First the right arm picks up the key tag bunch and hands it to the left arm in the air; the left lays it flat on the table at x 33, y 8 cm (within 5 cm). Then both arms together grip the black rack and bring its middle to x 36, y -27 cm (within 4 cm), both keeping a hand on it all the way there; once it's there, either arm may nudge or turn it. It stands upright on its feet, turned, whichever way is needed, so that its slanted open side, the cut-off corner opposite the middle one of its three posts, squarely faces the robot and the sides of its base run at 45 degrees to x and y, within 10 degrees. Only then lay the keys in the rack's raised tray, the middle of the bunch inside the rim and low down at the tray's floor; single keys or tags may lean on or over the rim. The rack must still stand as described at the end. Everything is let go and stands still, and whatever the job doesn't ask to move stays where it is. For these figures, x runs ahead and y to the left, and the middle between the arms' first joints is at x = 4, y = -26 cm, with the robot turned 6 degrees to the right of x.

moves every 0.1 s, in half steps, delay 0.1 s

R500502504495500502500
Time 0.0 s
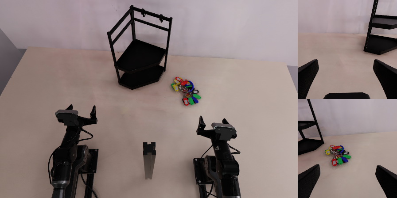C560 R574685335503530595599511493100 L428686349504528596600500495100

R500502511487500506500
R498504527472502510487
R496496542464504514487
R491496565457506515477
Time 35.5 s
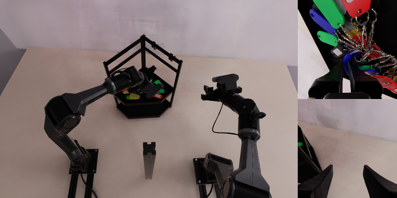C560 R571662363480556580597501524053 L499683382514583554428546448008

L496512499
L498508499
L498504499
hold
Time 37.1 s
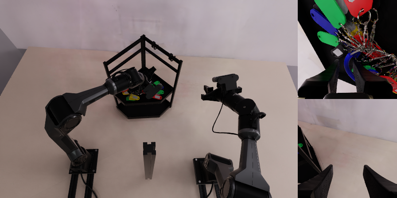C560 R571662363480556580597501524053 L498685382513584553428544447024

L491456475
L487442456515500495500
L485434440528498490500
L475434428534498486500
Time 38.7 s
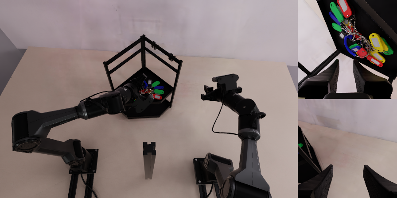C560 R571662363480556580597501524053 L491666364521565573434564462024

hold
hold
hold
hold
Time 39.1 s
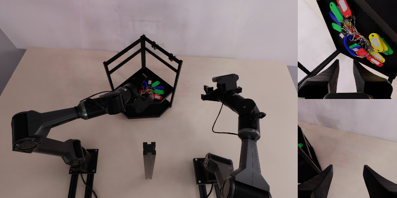C560 R571662363480556580597501524053 L490666364521565573433564462024

hold
hold
hold
hold
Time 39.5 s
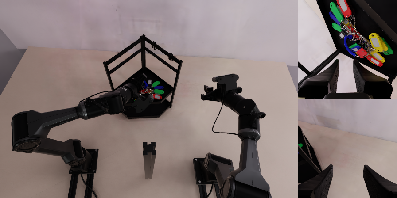C560 R571662363480556580597501524053 L490666364521565573433564462024

hold
hold
hold
hold
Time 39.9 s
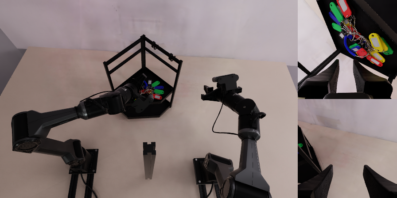C560 R571662363480556580597501524053 L490666364521565573433564462024

done
